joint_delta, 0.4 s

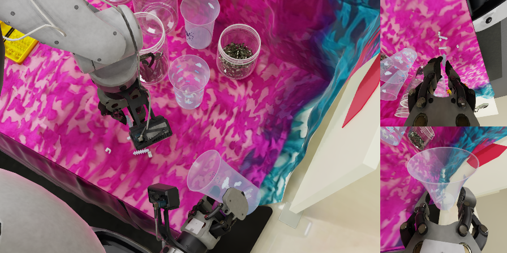R joints -106 -56 41 -108 -146 50 45, 300 -176 115, 99 -11 -12, 3 -61 79, 69. L joints -23 -73 42 -98 27 -39 -29, 333 68 140, -12 -9 -99, -83 56 5, 6. Camera 136 -182 946, 28 15 -95, 48 -88 0

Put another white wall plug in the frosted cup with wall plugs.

R500500500500500500500460 L451483466479148680371494
